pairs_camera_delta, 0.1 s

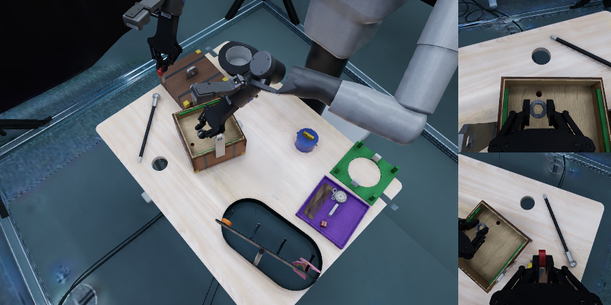R -177 -225 814, -25 80 54, -89 -41 20, 9. L -80 -59 873, -67 56 49, -39 -83 40, 23. Camera 879, 0 -45 -90

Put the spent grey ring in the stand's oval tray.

R: position x=+0 y=+0 z=+0 rotation rx=+0.0 ry=+0.0 rz=-0.1 grip=-9 | L: position x=+37 y=-8 z=-2 rotation rx=+0.2 ry=-2.4 rz=+0.7 grip=-23
